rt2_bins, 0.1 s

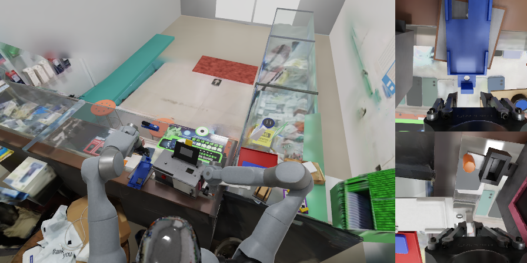R 530 -201 53, 48 -13 -87, 25 97 0, 12. L 685 224 73, 25 -9 -96, 33 94 0, 41. Camera -105 -49 1154, 67 -5 -74, -6 -100 1

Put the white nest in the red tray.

0 132 125 128 128 128 128 255 128 128 128 128 128 128 151
